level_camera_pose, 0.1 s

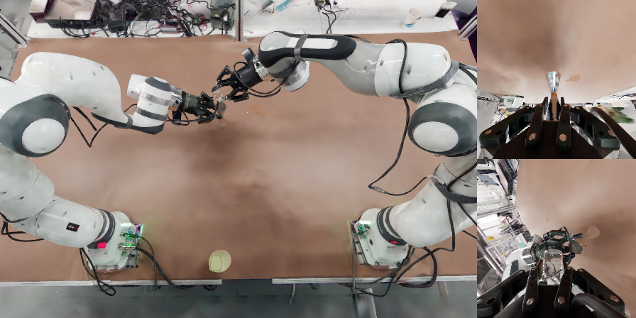R -75 779 534, -81 56 -16, 58 72 -38, 44. L -85 901 530, 82 57 1, -2 1 100, 29. Camera 1047, 0 94 34, 100 0 0
R481695384419556484558572462044 L479725383582557501498501600029

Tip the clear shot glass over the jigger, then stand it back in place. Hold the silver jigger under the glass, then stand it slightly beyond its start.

R482694383419557484548548426004 L477725383582558501498500600000
